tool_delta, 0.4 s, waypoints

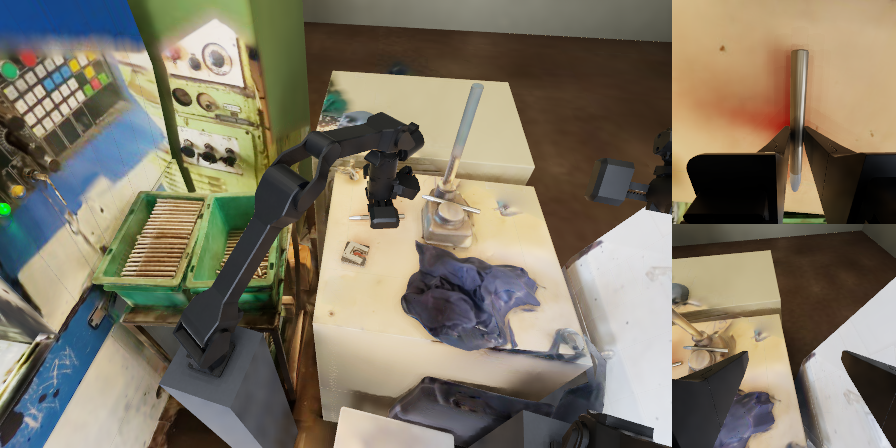R 470 411 415, 22 64 74, 96 0 -28, 86. L 99 676 596, 0 100 -1, 4 -1 -100, 10. Camera 688, 0 77 64, 100 0 0

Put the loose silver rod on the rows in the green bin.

R500500500500500500500 L462516452502502507490
